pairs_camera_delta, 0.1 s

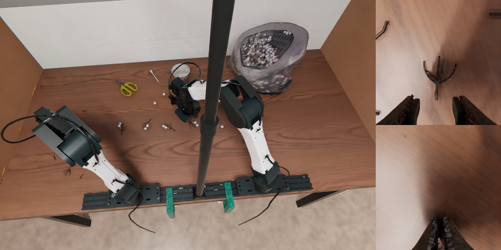R -6 -31 1022, -8 42 91, 74 -58 33, 2. L -508 91 923, -30 40 86, 31 -82 49, 27. Camera 879, -2 -51 -86

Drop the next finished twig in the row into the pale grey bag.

R: position x=+1 y=-10 z=-11 rotation rx=-0.3 ry=+0.6 rz=-0.3 grip=-2 | L: position x=+0 y=+0 z=+0
